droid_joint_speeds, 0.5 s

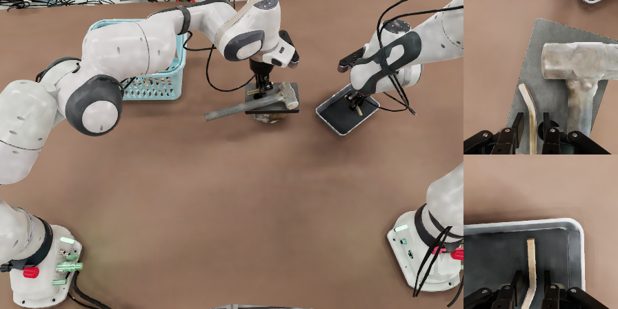R joints 9 17 2 -143 1 160 -23, 457 -441 15, -2 0 -100, 54 -84 -1, 29. L joints -42 59 -21 -57 19 115 15, 473 -107 108, 2 -5 -100, -97 -25 0, 28. Camera -245 9 1071, 45 -1 -89, -4 -100 -1

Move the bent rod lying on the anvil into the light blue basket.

[0.00, 0.00, 0.00, 0.00, 0.00, 0.00, 0.00, 0.68, 0.00, 0.02, -0.01, 0.03, 0.01, -0.02, 0.00, 0.69]
